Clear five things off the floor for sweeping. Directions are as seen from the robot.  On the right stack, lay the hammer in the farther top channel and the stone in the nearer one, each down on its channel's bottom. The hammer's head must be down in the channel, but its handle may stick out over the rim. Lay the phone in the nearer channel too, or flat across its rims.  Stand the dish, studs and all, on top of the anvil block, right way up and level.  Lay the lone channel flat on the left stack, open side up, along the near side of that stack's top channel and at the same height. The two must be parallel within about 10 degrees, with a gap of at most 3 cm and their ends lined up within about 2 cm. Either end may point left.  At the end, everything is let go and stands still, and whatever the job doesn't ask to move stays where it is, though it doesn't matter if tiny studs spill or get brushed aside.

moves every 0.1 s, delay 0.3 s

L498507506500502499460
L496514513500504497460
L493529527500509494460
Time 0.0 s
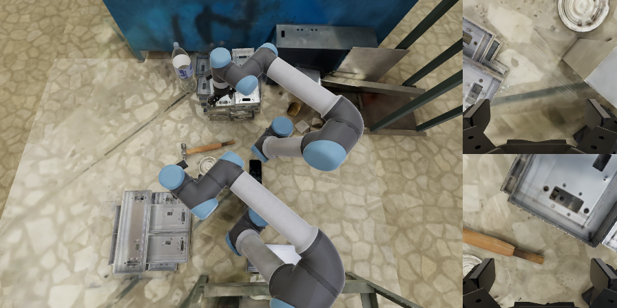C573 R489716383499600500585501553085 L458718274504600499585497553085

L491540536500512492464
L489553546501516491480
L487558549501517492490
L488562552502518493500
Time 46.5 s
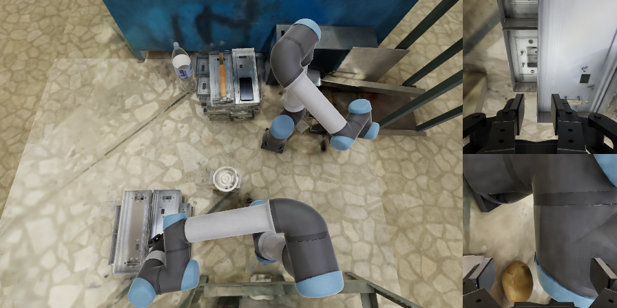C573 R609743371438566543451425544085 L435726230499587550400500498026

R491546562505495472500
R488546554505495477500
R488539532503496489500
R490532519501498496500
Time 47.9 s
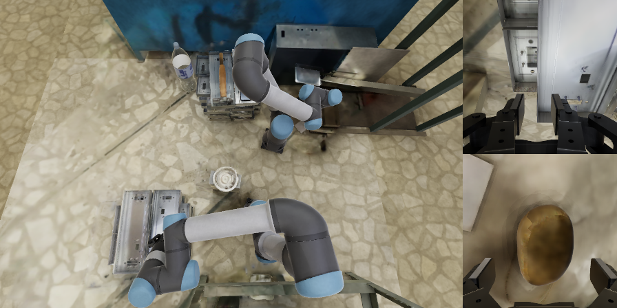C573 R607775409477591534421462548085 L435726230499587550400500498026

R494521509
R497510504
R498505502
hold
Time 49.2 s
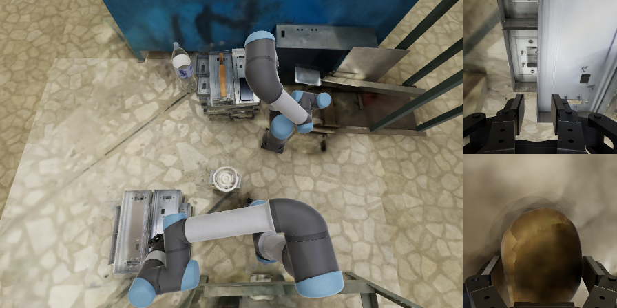C573 R604786414479591535423462552070 L435726230499587550400500498026

R503488496
R507478489500499500490
R510473484500497500490
R517472470500489500490
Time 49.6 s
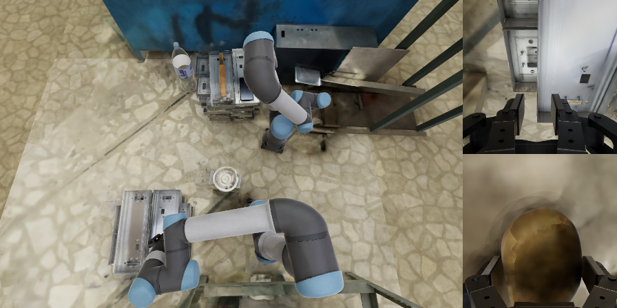C573 R604784414479591535423462552070 L435726230499587550400500498026

R521475459500481500490
R524478444500474499490
R524479437500471499490
R523485427500473500490
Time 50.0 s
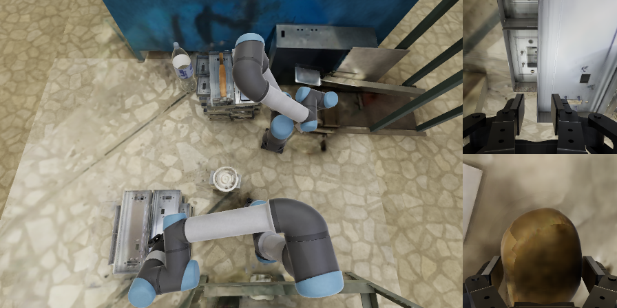C573 R608776407476591533420462545070 L435726230499587550400500498026

R522490422500476501490
R514496418501490502490
R508498418502500502490
R493497419501514501490
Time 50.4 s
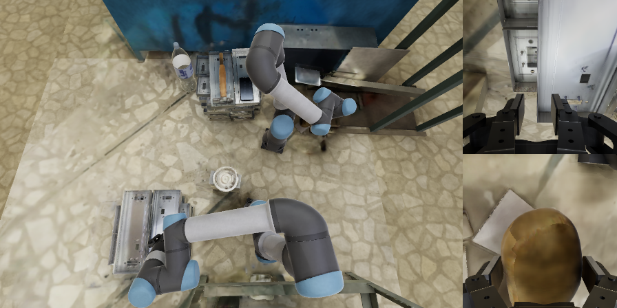C573 R616770384466591523409462516070 L435726230499587550400500498026

R482495420500519499490
R463488428499523498490
R452484436499521498490
R441478447499519499490
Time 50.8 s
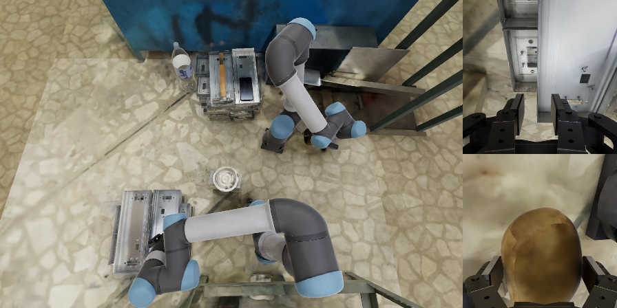C573 R616769351467590527410461521070 L435726230499587550400500498026

R437477453499518500490
R432474461499519501490
R429472466499520500490
R426470476499522500490
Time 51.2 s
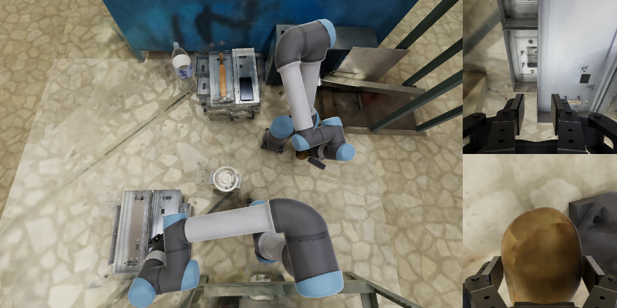C573 R600763332475591533417462541070 L435726230499587550400500498026

R425468484500524500490
R427467499500528501490
R430467509500531500490
R438468523499534500490
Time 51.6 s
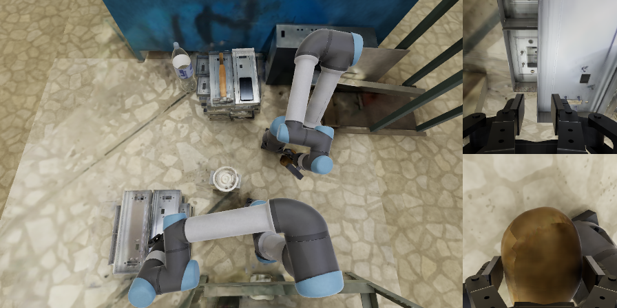C573 R571752320485591538432463563070 L435726230499587550400500498026

R443469531500535500490
R453470542500536501490
R459472547501536500490
R465472554500534500490
